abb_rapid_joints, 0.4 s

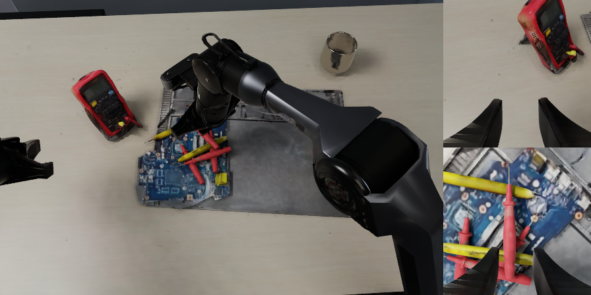R joints 45 127 -102 1 61 4, 372 6 75, 16 9 -98, 56 -83 1, 28. L joints 19 61 -34 -51 38 67, 286 311 166, 72 -14 -68, -19 -98 0, 29. Camera -18 -3 715, 46 -2 -89, -4 -100 0
T_ROB_R: MoveAbsJ [45.2,126.9,-102.2,1.4,61.1,3.6], vmax, fine, tool0;
T_ROB_R: g_MoveTo 28.0;
T_ROB_L: MoveAbsJ [18.9,60.8,-34.0,-50.7,38.0,66.6], vmax, fine, tool0;
T_ROB_L: g_MoveTo 29.0;

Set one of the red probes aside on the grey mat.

T_ROB_R: MoveAbsJ [45.5,127.6,-104.8,2.2,63.0,2.7], vmax, fine, tool0;
T_ROB_R: g_MoveTo 28.1;
T_ROB_L: g_MoveTo 29.4;
